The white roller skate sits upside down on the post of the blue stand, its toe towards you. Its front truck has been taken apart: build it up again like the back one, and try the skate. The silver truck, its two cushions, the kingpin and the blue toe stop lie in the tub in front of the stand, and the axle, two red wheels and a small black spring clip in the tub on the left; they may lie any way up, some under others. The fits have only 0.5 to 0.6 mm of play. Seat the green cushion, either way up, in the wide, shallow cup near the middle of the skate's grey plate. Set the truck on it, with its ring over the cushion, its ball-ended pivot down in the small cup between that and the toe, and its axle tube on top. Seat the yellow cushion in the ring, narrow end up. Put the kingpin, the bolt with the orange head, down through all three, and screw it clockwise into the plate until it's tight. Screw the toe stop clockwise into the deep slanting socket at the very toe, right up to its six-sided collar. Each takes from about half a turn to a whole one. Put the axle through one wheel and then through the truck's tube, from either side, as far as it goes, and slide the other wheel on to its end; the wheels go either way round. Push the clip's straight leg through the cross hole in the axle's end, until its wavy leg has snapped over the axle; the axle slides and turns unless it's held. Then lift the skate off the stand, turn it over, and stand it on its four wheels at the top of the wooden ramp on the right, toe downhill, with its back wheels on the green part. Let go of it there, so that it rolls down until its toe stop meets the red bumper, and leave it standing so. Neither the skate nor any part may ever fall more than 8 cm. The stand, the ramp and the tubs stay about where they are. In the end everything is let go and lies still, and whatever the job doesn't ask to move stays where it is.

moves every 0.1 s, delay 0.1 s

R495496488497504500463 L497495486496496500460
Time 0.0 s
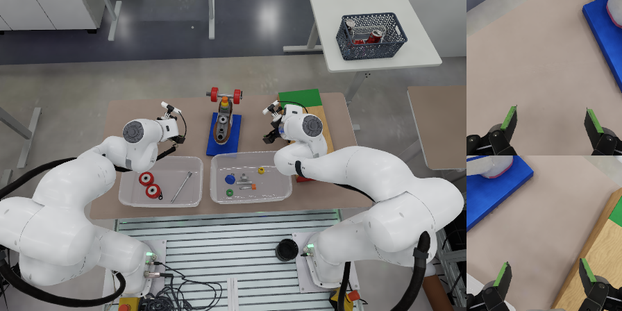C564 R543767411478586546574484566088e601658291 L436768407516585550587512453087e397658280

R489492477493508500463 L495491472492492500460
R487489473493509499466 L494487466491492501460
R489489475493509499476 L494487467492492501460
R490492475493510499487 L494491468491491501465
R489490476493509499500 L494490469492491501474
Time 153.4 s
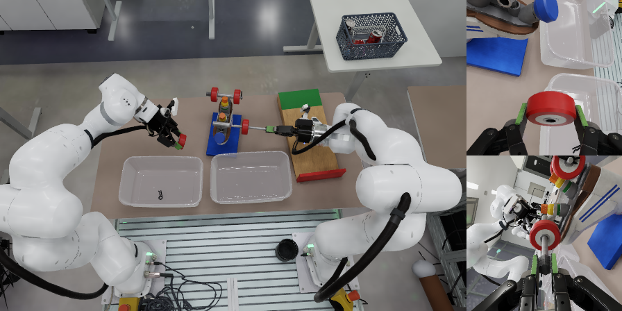C564 R534744399401499512504593537017e602659307 L451751386562574474500466406062e388659294

L511494525501500488490
L510497523501501490490
L513492521502500488490
L510494524501500488490
L506499515501500494490
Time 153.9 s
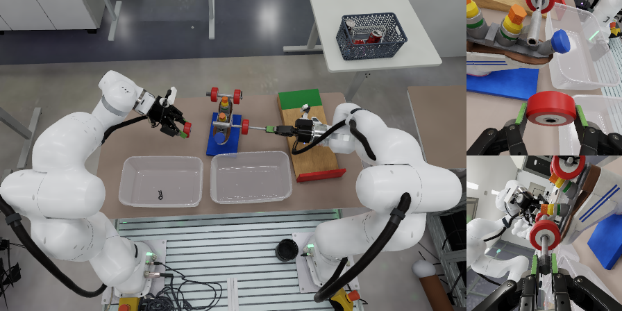C564 R534744399401499512504593537017e602659307 L456748397576560476493470405062e396660303

L509496509501500495490
L509495507501500494490
L510497508500500495490
L508500508500500497490
L507497507501500497490
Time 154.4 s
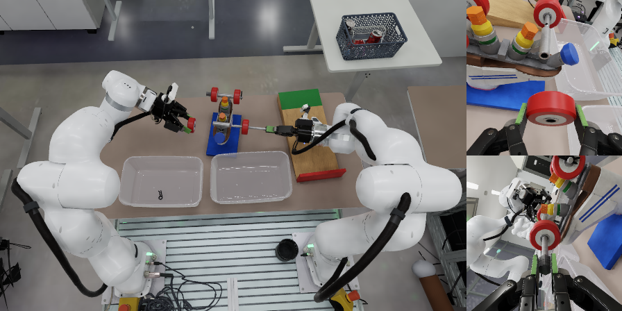C564 R534744399401499512504593537017e602659307 L461748403581553476490472404062e403662310

L505497505501500496490
L506498506501500497490
L507499506500500497490
L505498505
L502499502
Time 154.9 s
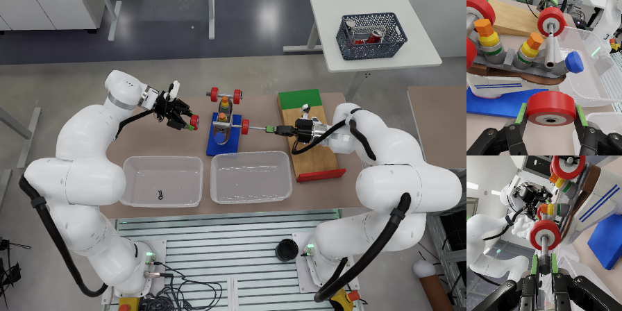C564 R534744399401499512504593537017e602659307 L463747406584549477489474404062e406663312

hold
hold
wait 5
R498500501
R497500501
R496500501
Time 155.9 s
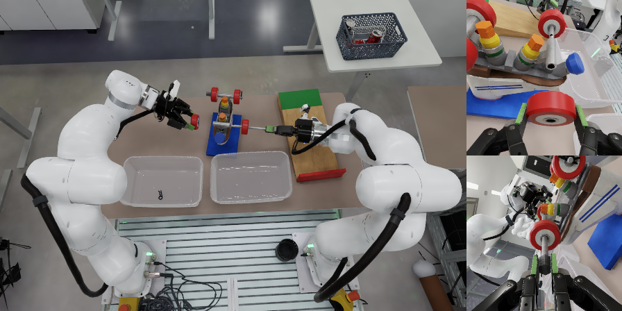C564 R534744399401499512504593537017e602659307 L464747406584549477489474404062e406663312

R496500502501500501490
R495500502
R494501502
R493501502
R493501502
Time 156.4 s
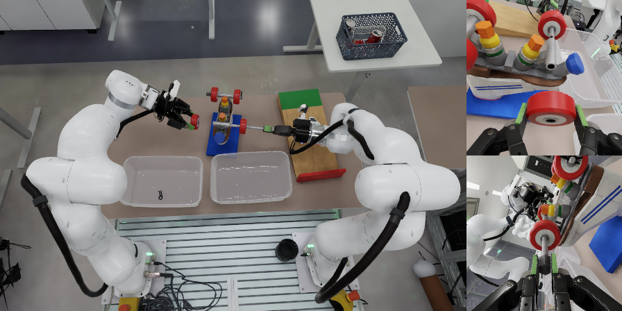C564 R531744399401498512503592538017e602659308 L464747406584549477489474404062e406663312

R493500502
R493500502
R492500502
R492500502
R493500502
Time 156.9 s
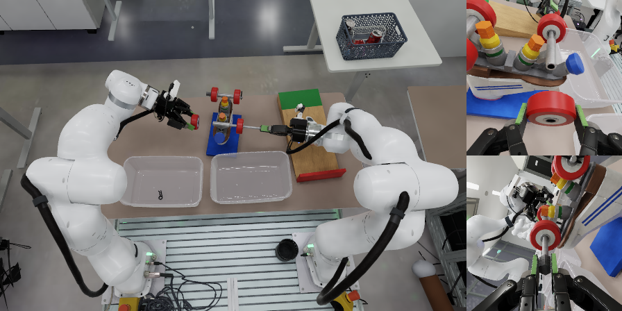C564 R528744400401499512503592538017e601659308 L464747406584549477489474404062e406663312

R493500502
R493501502
R492501502
R493501502
R493501502
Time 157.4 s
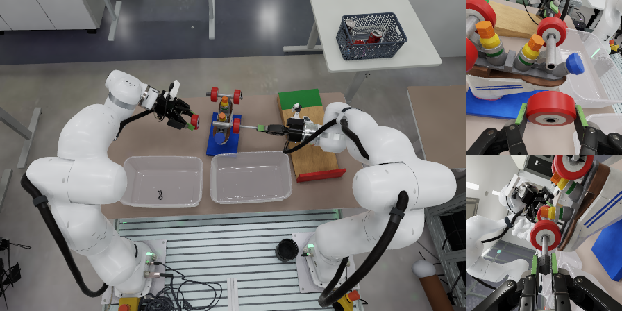C564 R525744400401498512503592538017e600659309 L464747406584549477489474404062e406663312

R493501502
R492501502
R493501502
R493501502
R493501502
